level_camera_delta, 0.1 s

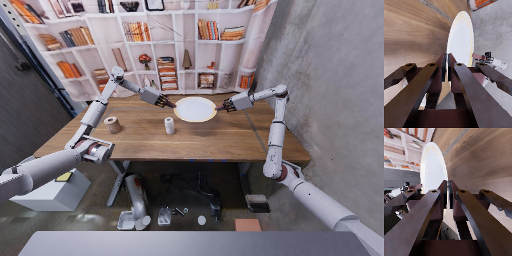R 154 432 657, -75 55 36, 57 82 -6, 3. L -113 427 681, 81 57 16, 59 -81 -6, 3. Base. Head 0 42. Camera 570, 0 66 75, 100 0 0

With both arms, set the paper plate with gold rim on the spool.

R494498497500500500497 L494498498500500500497 B500500500 E500499
